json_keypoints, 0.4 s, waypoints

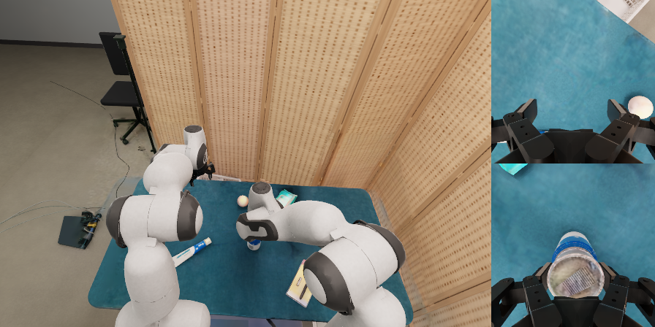R 419 10 137, -1 0 -100, -82 -57 1, 55. L 609 298 227, -1 0 -100, 59 -80 0, 84. Camera -118 37 1154, 69 4 -73, 10 -99 4
{"right": {"points": [420.0, 9.9, 257.3, 449.8, 30.7, 137.0, 388.2, -11.6, 137.7]}, "left": {"points": [609.5, 298.4, 347.2, 639.8, 256.4, 227.0, 577.7, 340.5, 227.5]}}

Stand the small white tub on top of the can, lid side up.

{"right": {"points": [419.6, 10.0, 255.9, 462.6, 39.4, 135.7, 376.3, -19.8, 136.0]}, "left": {"points": [609.6, 298.5, 347.2, 639.9, 256.4, 227.0, 577.5, 340.8, 227.5]}}
